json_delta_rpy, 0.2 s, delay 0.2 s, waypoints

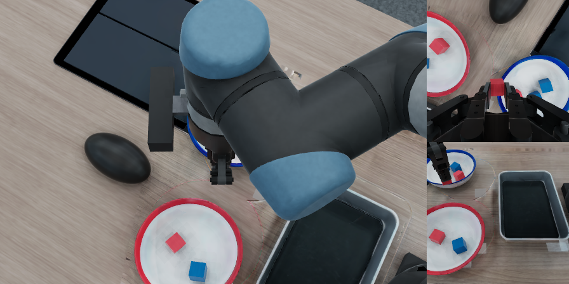R 345 -38 81, 0 -1 -100, 52 -85 0, 19. Camera 220 190 765, 19 -32 -93, -86 -51 0

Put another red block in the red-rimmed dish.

{"arm": {"position": {"x": -30.3, "y": 99.4, "z": 0.3}, "rotation": {"roll": 0.0, "pitch": 0.0, "yaw": -1.2}, "grip": 0.00}}
